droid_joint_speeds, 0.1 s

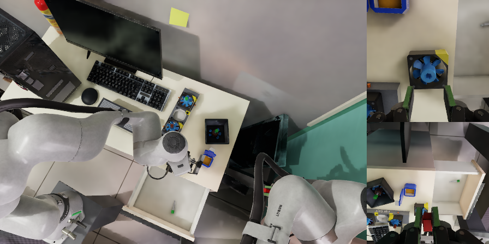R joints -13 -15 -3 -129 13 106 61, 433 -376 326, -5 26 -96, -98 -18 0, 12. L joints 12 21 -51 -130 27 141 29, 410 -30 102, 0 1 -100, -100 -9 0, 40. Camera 294 -122 1147, 26 13 -96, 47 -88 1

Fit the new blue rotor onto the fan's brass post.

[0.00, 0.00, 0.00, 0.00, 0.00, 0.00, 0.00, 1.00, 0.13, -0.17, -0.17, 0.05, -0.26, -0.16, 0.16, 0.53]
